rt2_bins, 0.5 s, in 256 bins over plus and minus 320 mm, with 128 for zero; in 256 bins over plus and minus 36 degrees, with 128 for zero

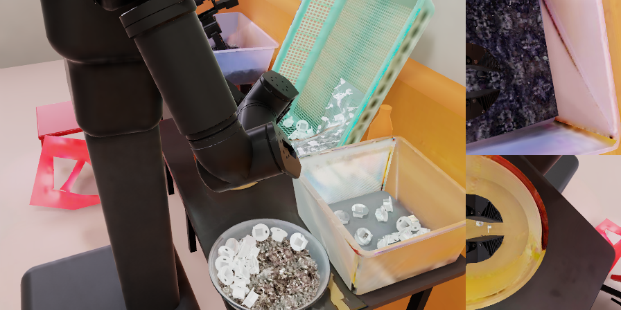R 230 62 31, -29 40 -87, 81 58 0, 19. L 454 621 66, 40 -12 -91, -27 -96 0, 27. Camera -104 -782 686, 31 75 -58, 92 -39 0

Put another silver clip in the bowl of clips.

0 128 128 125 128 128 128 213 121 113 165 125 125 80 180
